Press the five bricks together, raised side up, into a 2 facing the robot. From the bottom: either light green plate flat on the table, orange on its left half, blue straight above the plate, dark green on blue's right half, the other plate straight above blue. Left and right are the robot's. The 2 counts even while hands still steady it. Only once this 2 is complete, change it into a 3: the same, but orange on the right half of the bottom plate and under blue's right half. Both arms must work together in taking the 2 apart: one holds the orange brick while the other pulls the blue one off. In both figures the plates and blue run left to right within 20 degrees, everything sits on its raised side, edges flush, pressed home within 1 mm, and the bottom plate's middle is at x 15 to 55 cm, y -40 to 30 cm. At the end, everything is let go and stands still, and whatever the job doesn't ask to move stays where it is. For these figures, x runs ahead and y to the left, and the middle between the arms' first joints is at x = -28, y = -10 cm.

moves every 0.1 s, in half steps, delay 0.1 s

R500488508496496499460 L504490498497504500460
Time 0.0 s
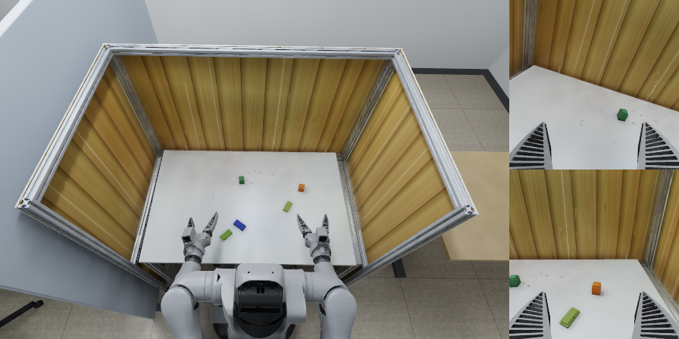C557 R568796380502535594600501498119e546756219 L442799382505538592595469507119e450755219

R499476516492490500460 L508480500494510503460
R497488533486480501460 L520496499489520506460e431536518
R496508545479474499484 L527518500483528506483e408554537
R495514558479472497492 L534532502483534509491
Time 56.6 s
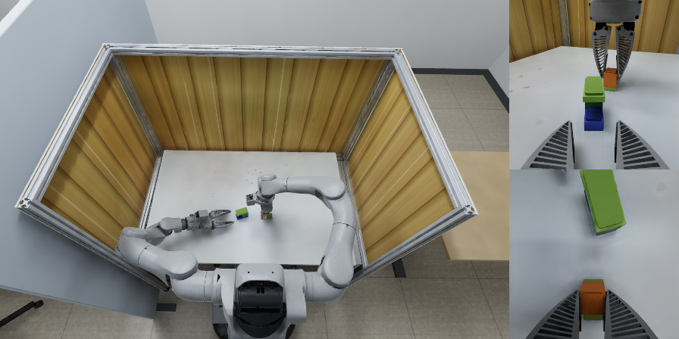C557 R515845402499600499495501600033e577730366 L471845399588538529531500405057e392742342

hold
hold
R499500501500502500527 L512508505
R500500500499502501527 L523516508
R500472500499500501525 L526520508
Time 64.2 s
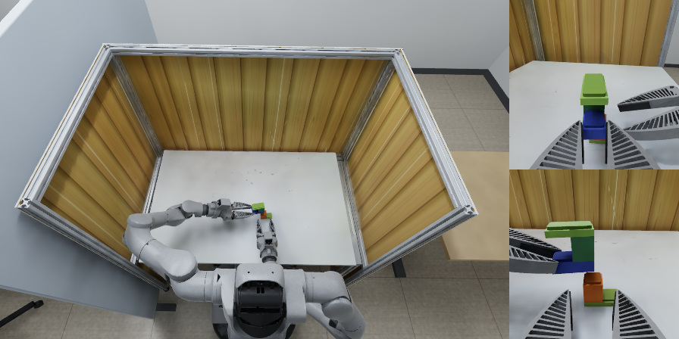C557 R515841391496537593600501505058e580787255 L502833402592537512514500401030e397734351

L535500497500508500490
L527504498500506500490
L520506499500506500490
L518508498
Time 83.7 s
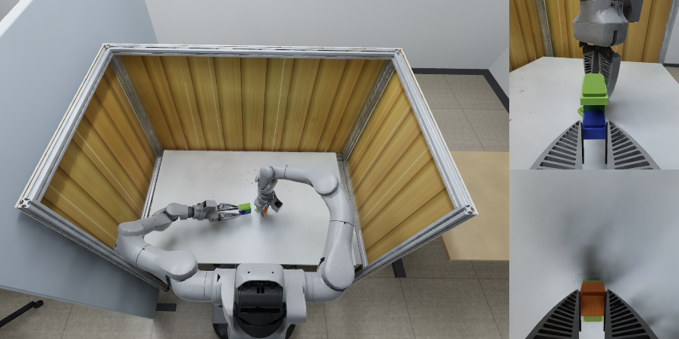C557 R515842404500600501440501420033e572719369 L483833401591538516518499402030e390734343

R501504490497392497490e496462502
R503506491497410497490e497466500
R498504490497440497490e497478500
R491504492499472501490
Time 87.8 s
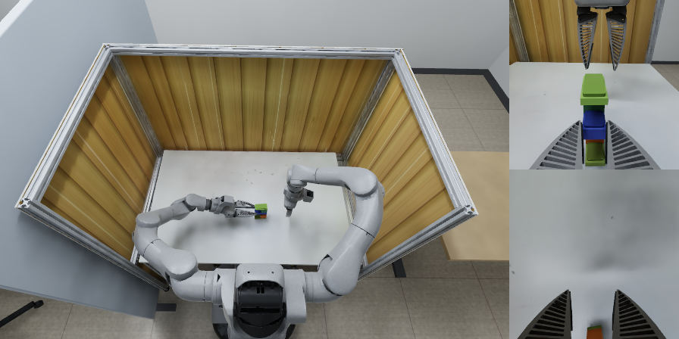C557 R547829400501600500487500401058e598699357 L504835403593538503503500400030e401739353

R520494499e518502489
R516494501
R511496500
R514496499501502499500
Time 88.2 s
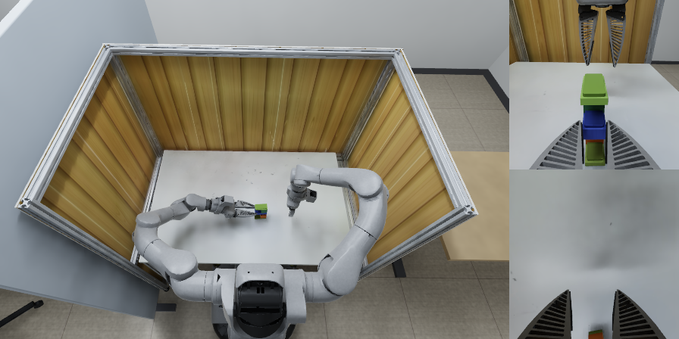C557 R550828400500600499485500401058e600699355 L504835403592538503503500400030e401739353

R514496499
R514496499
R510498501
R506498503
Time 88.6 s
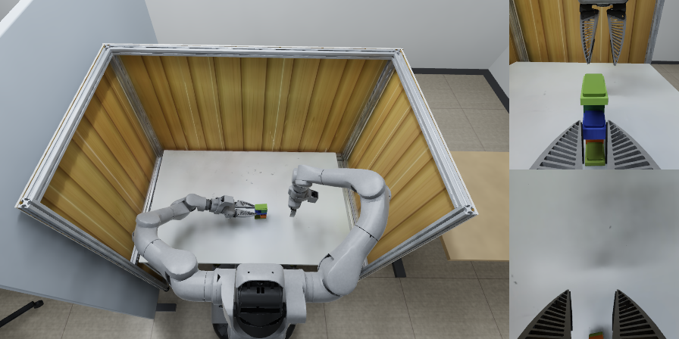C557 R552827399501600500484500401058e601699354 L504835403592538503503500400030e401739353

R504498501
R504498501
R504498501
R504500501
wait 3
L500502500
L499504499
L499504499
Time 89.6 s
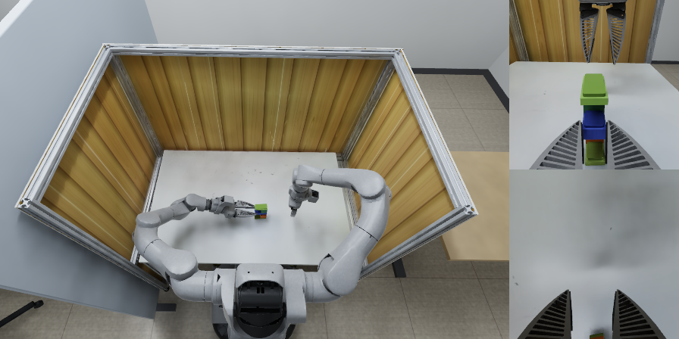C557 R552827399501600500484500401058e602698354 L504835403592538503503499400030e402740353

L499504499501498499490
L501502499
L500502500
hold
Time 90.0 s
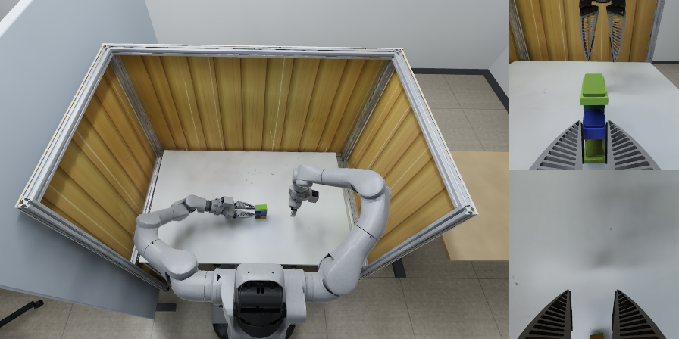C557 R552827399501600500484500401058e602698354 L504836402592538503504500400030e402740353

hold
hold
hold
L501500501
hold
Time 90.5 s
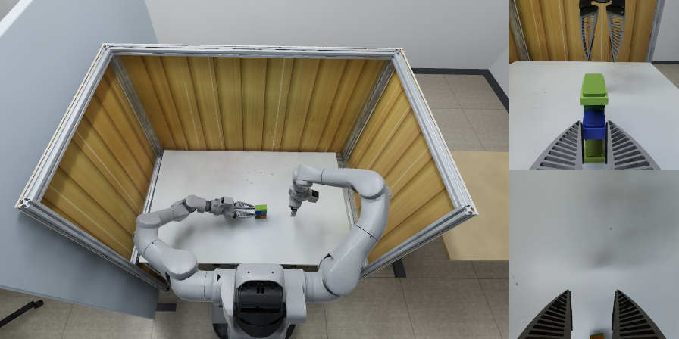C557 R552827400501600500484500401058e602698354 L504836402593538503504500400030e402741353

L501502501
L501502501
L500504500
hold
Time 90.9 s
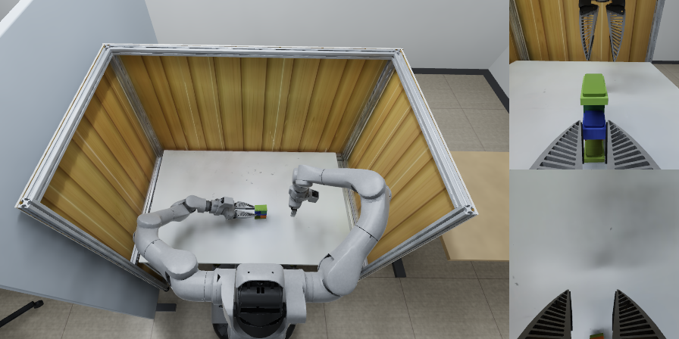C557 R552827400501600500484500401058e602698354 L504837402593538503504500400030e402741353

L500504500
L500506500
L500506500
L500506500
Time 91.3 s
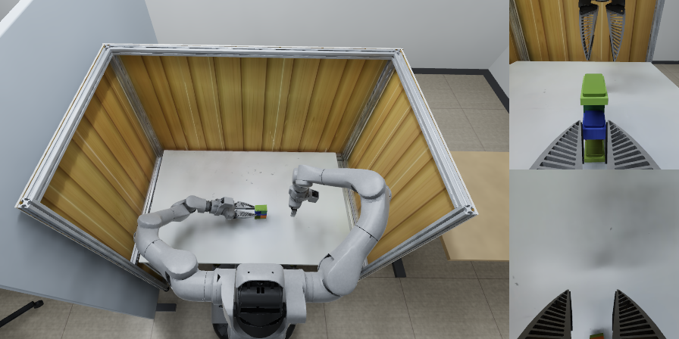C557 R552827400501600500484500401058e602698354 L504837402593538504504500400030e402742353

L500506500
L500504500
hold
hold
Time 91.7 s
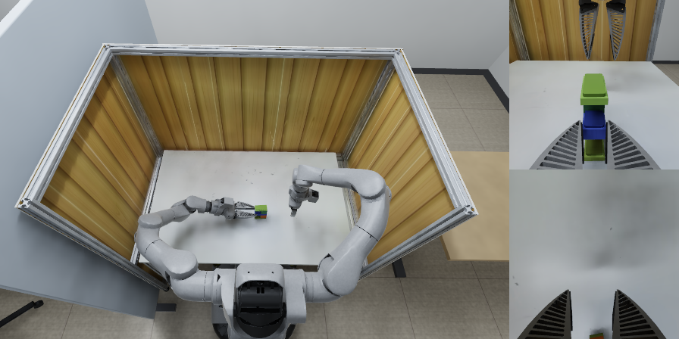C557 R552827400501600500484500401058e602698354 L504838402593537504504500400030e403742353

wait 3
L499502499500500500528
L499502499500500500528
L500502500500500500526
L500500500500500500505
hold
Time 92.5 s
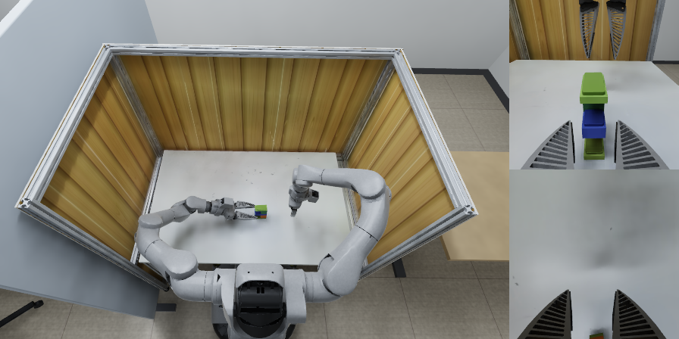C557 R552827400501600500484500401058e602698354 L504838402593538504504500400056e402742353

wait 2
L479490499
L460482499
L449474502
L453474503
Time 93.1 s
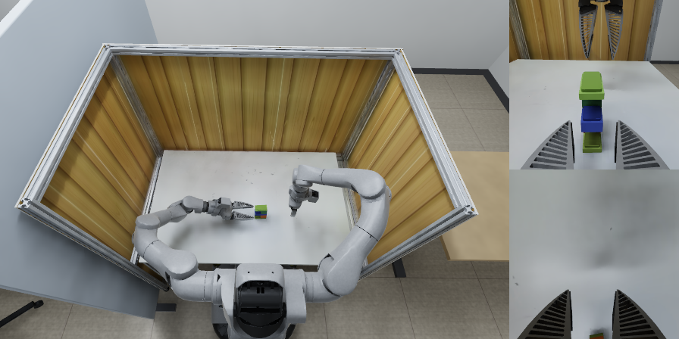C557 R552827400501600500484500401058e602698354 L498836401593538503504500400057e400740351

L461478504
L468482503
L479486502
L483488503
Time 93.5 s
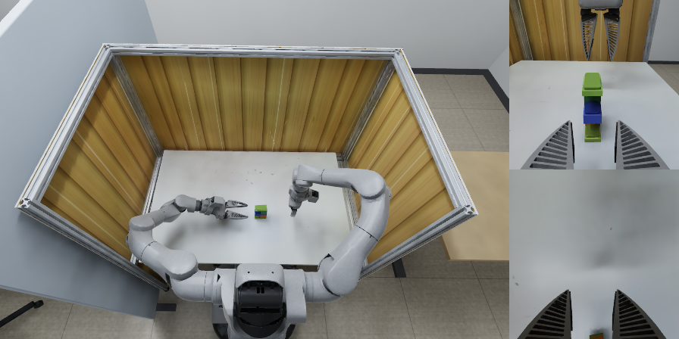C557 R552827400501600500484500401058e602698354 L492833401593538503504500400057e397738349

L485488502
L485490502
L487490502
L489490503
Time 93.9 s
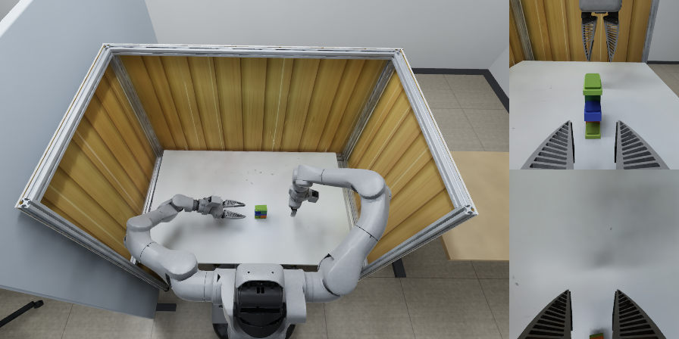C557 R552827400501600500484500401058e602698354 L489832401593538504504500400057e395737348

L490490502
L490492502
L490492502
L494494503
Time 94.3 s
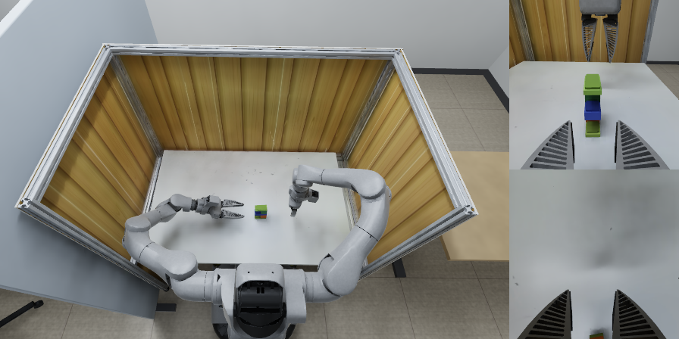C557 R552827400501600500484500401058e602698354 L487830401593538503504500400057e394736348

L497496503
L499496504
L500496503
hold
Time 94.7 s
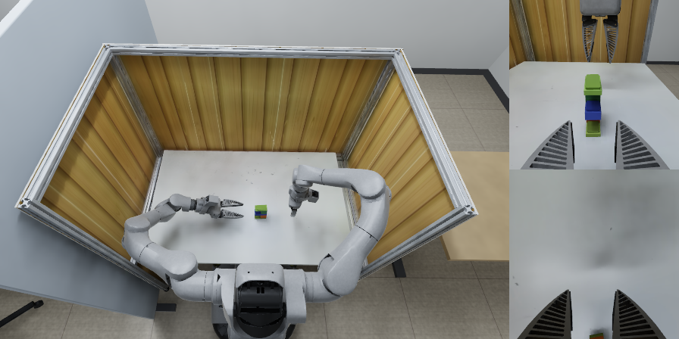C557 R552827400501600500484500401058e602698354 L486830401593538504504500400057e394736348

hold
hold
hold
hold
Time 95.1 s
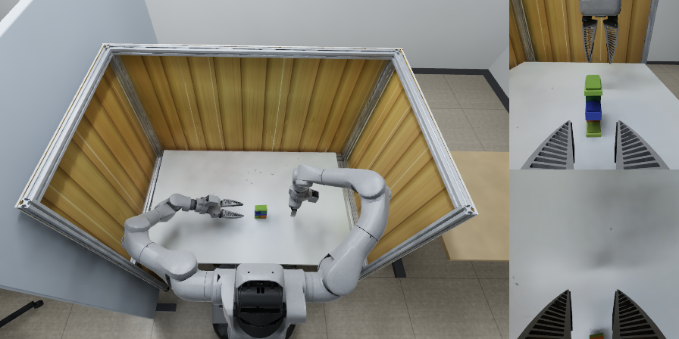C557 R552827400501600500484500401058e602698354 L486830401593538504504500400057e394736348

hold
hold
hold
hold
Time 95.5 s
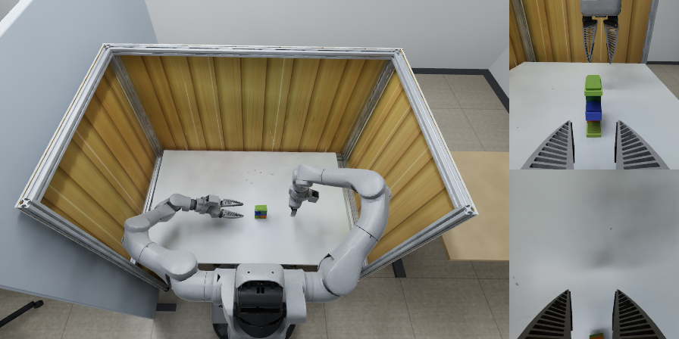C557 R552827400501600500484500401058e602698354 L486830401593538504504500400057e394736348

hold
hold
hold
hold
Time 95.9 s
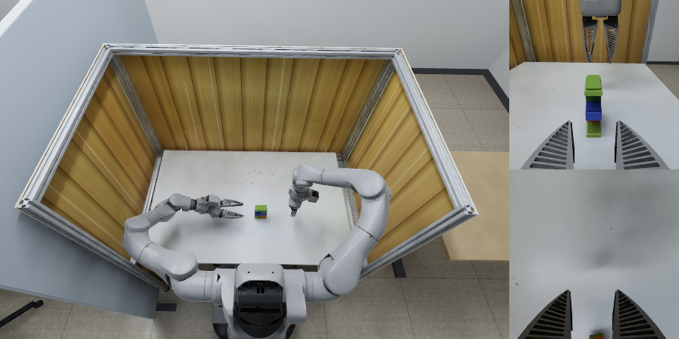C557 R552827400501600500484500401058e602698354 L486830401593538504504500400057e394736348

done
